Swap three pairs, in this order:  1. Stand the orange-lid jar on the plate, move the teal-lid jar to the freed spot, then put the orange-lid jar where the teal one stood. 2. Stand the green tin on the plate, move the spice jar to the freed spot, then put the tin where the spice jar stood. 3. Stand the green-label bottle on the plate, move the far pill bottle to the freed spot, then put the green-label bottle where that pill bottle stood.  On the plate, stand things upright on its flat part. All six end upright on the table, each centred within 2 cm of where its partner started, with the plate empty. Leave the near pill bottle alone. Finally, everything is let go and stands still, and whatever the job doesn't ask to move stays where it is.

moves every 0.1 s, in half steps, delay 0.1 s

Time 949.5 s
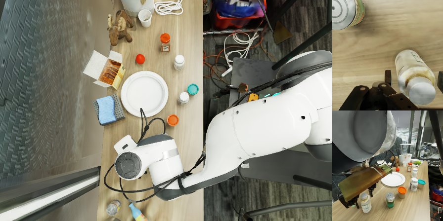C580 R474721239499600501489500401063e575600271

R503502497499500498507
R504502499
R504502499
hold
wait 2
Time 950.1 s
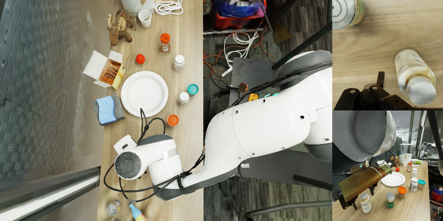C580 R474721239499600500488500401074e575600271

hold
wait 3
R503474500
R503448500
R504410502
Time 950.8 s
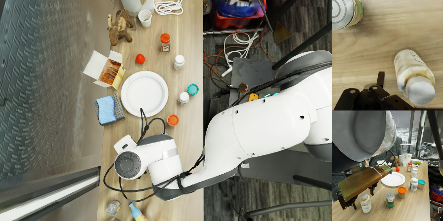C580 R473720239500600500488500401074e575600271

R508380504
R527366504502500499509
R545364508503500500509
R560390508503500500507
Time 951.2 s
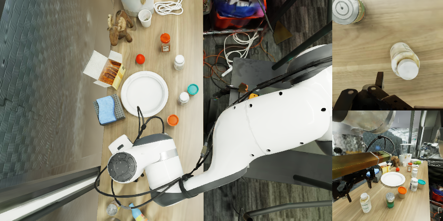C580 R473706238500600499488499401080e579596273

R572416509
R564452512
R550478514506502501500
R534492516507502499500
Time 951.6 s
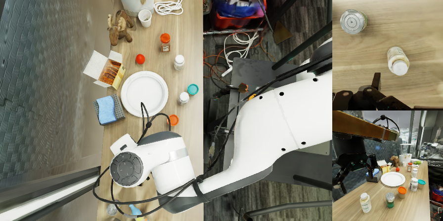C580 R479694237500600497490497401083e587590276

R525498515508502501500
R520498515507502502500
R517496515507502502500
R514494511504502502500
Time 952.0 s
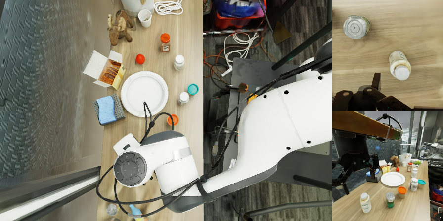C580 R481694238501600498490498401083e588589276

R511492507
R505494503
hold
hold
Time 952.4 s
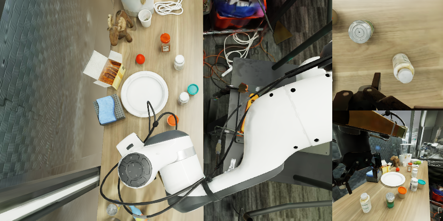C580 R483693239500600500489500401083e590588277

R494504499
R493504501
R493504501
R493502501
R493504498
R493504498
R496504498
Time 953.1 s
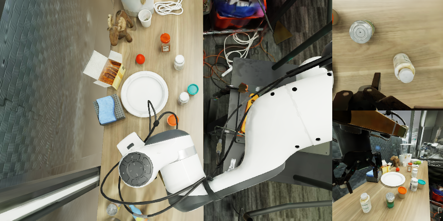C580 R483692239500600500489500401083e591588277

R496504498
R496504498
R496504498
hold
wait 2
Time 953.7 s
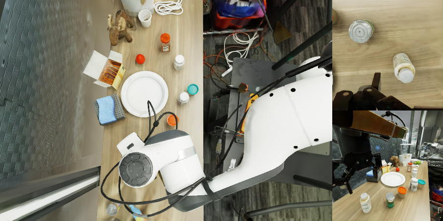C580 R483693239500600500489500401083e590588277

hold
R499496498
R499496498
hold
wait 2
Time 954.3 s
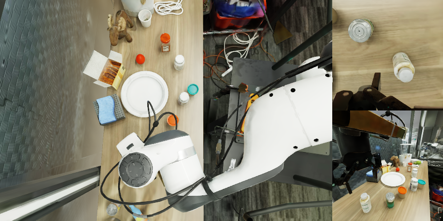C580 R483693239499600500489500401083e590588277

done
